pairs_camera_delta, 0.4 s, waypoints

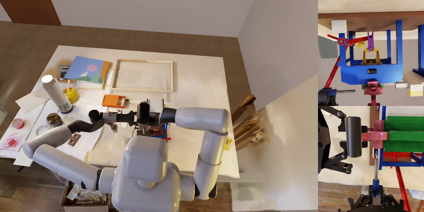R -75 171 1075, -2 54 84, 100 -2 4, 11. L -105 73 1115, 99 4 12, -3 -82 56, 10. Camera 1152, 3 -57 -82

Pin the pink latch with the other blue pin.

R: position x=+0 y=+0 z=+0 rotation rx=+0.0 ry=+0.0 rz=-0.1 grip=-11 | L: position x=-2 y=+5 z=+5 rotation rx=+0.0 ry=+0.3 rz=-0.1 grip=-10
